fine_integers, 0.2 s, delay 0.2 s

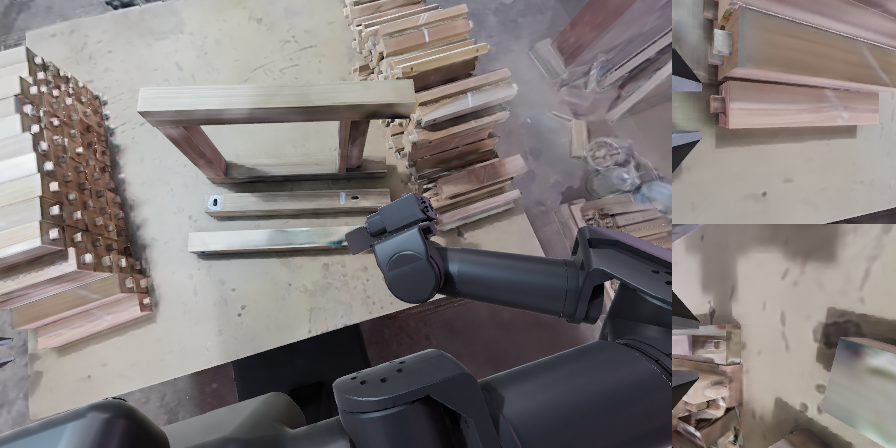R 257 -449 94, 5 -55 -84, 100 7 2, 31. L 234 480 72, 4 -57 -82, -100 -7 0, 31. Camera 149 -201 725, 24 -8 -97, -27 -96 1
25693,-44900,9400,18213,19322,-5228,3111,23351,47993,7181,19536,-18148,6117,3054

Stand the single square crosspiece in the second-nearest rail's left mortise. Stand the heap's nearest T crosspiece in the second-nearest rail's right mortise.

25579,-45131,9391,18256,19275,-5417,2974,23644,48420,6950,19577,-18099,6143,2954
